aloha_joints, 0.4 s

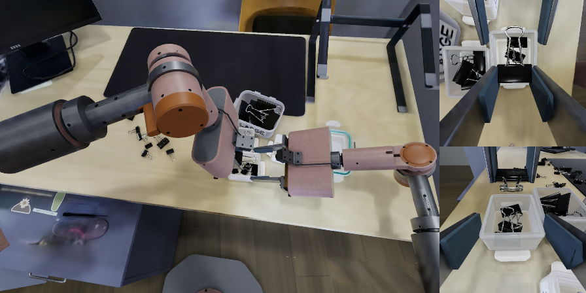R joints 124 -80 -99 -52 78 87 -94, 480 -127 45, 0 90 -44, 100 0 0, 64. L joints -134 -108 155 -62 -38 83 24, 480 -73 77, 0 -26 -96, -100 0 0, 31. Camera 293 -95 569, 39 11 -91, 13 -99 -6
[-2.334, -1.893, 2.708, -1.078, -0.671, 1.443, 0.423, 0.40, 2.159, -1.396, -1.723, -0.908, 1.354, 1.516, -1.648, 0.82]

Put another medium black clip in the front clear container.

[-2.333, -1.893, 2.771, -1.000, -0.708, 1.352, 0.421, 0.33, 2.158, -1.394, -1.724, -0.907, 1.353, 1.517, -1.650, 0.76]
